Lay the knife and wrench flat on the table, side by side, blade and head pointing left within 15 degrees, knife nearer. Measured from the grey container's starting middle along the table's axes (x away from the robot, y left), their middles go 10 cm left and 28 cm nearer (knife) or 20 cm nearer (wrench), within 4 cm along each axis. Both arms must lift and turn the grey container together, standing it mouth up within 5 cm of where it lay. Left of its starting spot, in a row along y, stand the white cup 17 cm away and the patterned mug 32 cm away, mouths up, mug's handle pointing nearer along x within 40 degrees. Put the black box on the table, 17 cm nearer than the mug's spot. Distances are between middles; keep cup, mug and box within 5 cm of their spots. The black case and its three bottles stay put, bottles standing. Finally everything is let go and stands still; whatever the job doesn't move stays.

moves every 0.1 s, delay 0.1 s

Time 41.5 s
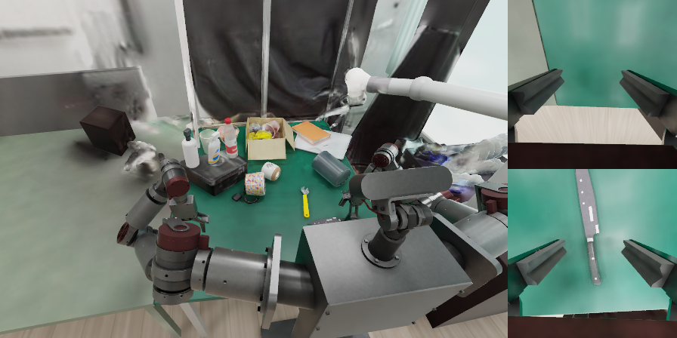C544 R600745419482598501507500600082e658695390 L434720381500600498600500510082e398673352

R476501518499521501500e479495501
R474499520500523502500e477494501
R473500520500525501500e475493500
R472501521500527501500e472492499
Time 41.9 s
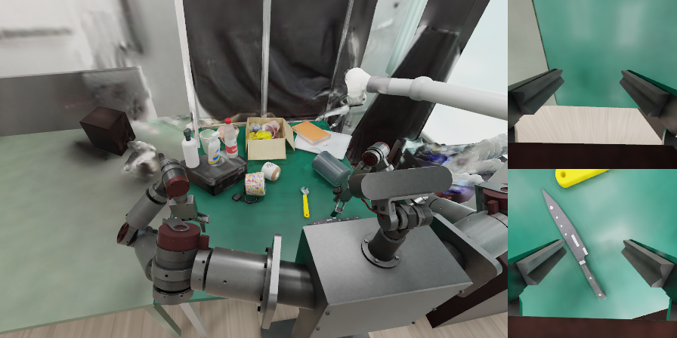C544 R591745428482598507541502591082e649693390 L434720381500600498600500510082e398673352

R471500521501528501500e471491498
R472500520502528501500e470490497
R473500518502527501500e470489496
R475500516503526501500e471488495
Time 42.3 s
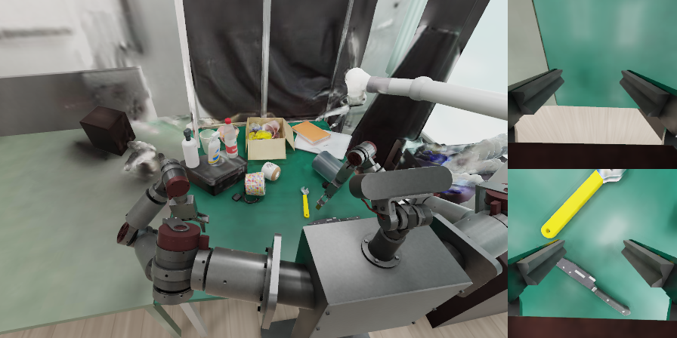C544 R580746437485598515576501565082e638689390 L434720381500600498600500510082e398673352

R477499514504524500500e473488495
R478499513504523500500e473487494
R480498511504521501500e475488493
R483498509505518501500e479490492
